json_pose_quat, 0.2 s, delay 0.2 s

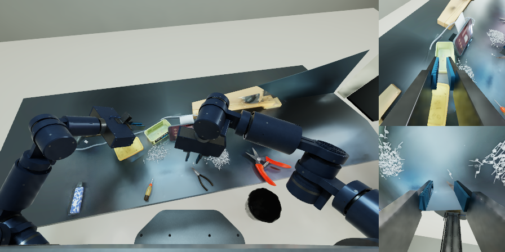R 427 -10 57, -11 20 -97, -15 -97 -19, 35. L 536 192 129, 46 -54 -71, -76 -65 0, 13. Base. Head 0 57. Camera 157 -1 720, 54 0 -84, 0 -100 0
{"right": {"position": [0.427, -0.010, 0.057], "rotation": [0.099, -0.991, 0.069, 0.061], "gripper": 0.035}, "left": {"position": [0.536, 0.192, 0.129], "rotation": [0.160, 0.839, -0.388, 0.347], "gripper": 0.013}, "base": [0.000, 0.000, 0.000], "head": [0.000, 0.999]}

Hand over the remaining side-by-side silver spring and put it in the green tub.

{"right": {"position": [0.440, -0.009, 0.030], "rotation": [0.036, -0.991, -0.125, -0.012], "gripper": 0.034}, "left": {"rotation": [0.159, 0.839, -0.388, 0.347], "gripper": 0.012}}
